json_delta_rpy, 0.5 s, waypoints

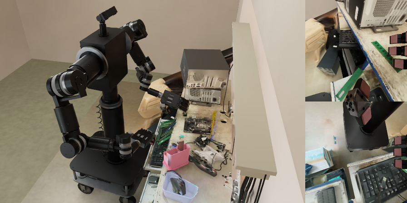R 296 -240 22, -77 51 -38, 63 52 -58, 100, tips -32 88 164, 24 193 213, 21 219 189, 21 238 158. L 427 247 27, 30 -37 -88, -70 -71 5, 96, tips -29 -94 162, 21 -186 188, 7 -221 174, 7 -239 143. Camera 864 -1477 1323, -28 78 -56, 94 34 0

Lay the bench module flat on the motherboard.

{"right": {"position": {"x": 0.0, "y": 0.0, "z": 0.1}, "grip": 0.85, "thumb": {"thumb_x": 0.5, "thumb_y": 0.4, "thumb_z": -0.5}, "middle": {"middle_x": 0.4, "middle_y": 0.1, "middle_z": 0.1}, "ring": {"ring_x": 0.4, "ring_y": 0.2, "ring_z": 0.1}}, "left": {"position": {"x": 49.3, "y": -0.9, "z": -0.4}, "rotation": {"roll": 0.0, "pitch": 0.0, "yaw": 18.6}, "thumb": {"thumb_x": -0.4, "thumb_y": 0.2, "thumb_z": 0.0}, "index": {"index_x": 1.7, "index_y": 0.8, "index_z": -0.9}, "middle": {"middle_x": 0.1, "middle_y": -0.3, "middle_z": 0.2}, "ring": {"ring_x": 0.4, "ring_y": -0.4, "ring_z": 0.2}}}
